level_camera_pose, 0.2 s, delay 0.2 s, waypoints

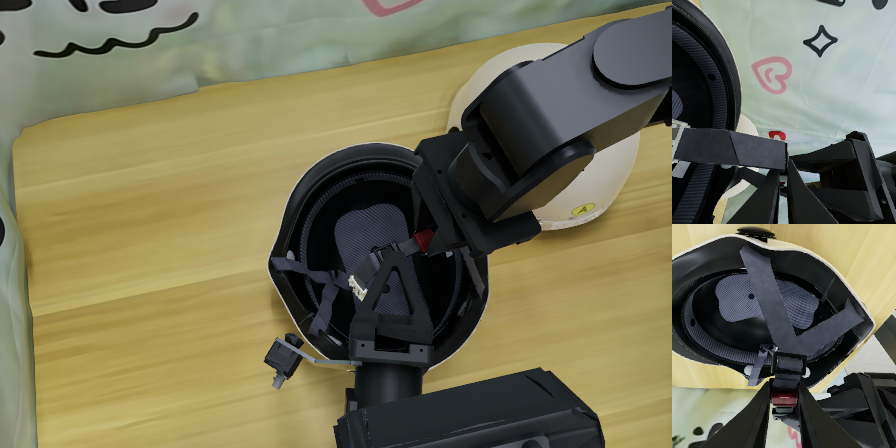R 87 511 155, -28 94 -18, 40 -5 -92, 21. L 53 515 128, 9 3 100, -5 -100 3, 5. Camera 726, 0 95 31, 100 0 0
R522628289472594482540495408021 L513629282509503600495400503005

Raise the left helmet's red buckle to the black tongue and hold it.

R522628289472594482540494408011 L514630282509504599496400505000
